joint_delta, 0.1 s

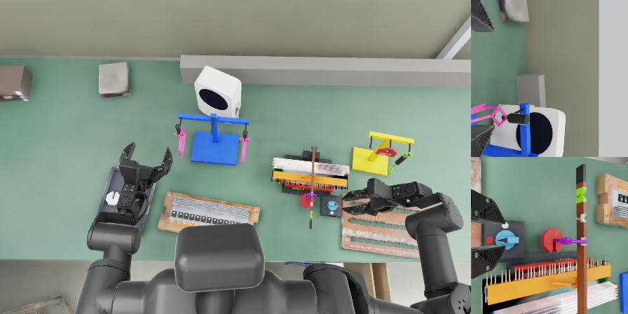R joints 21 -62 -12 -87 -11 -11 78, 332 -415 87, 7 59 -81, 99 -11 1, 29. L joints 19 12 4 -137 13 38 -3, 487 229 212, 96 -15 -24, -15 -99 1, 108. Camera 0 -30 1278, 38 -1 -92, 1 -100 1

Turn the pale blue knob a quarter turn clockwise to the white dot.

R485505520501509503492498
